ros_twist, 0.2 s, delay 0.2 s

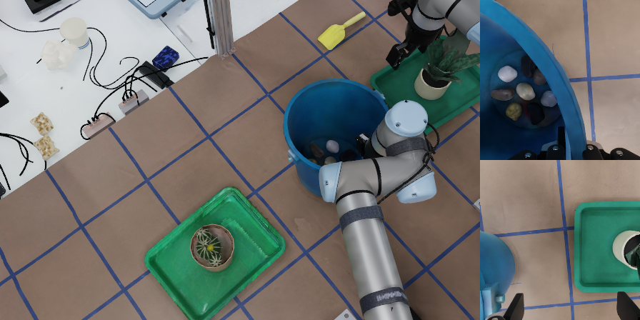R 505 -239 326, 2 -1 -100, -9 -100 1, 88. L 361 15 258, 9 -1 -100, -99 8 -9, 12. Camera 158 520 1454, 32 -20 -93, -61 -79 -4

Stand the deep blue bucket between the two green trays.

right_twist: {linear: {x: 0.000, y: 0.000, z: 0.000}, angular: {x: 0.00, y: 0.00, z: 0.00}}
right_gripper: {position: 0.088}
left_twist: {linear: {x: -0.003, y: -0.001, z: -0.018}, angular: {x: 0.00, y: 0.00, z: 0.00}}
left_gripper: {position: 0.000}
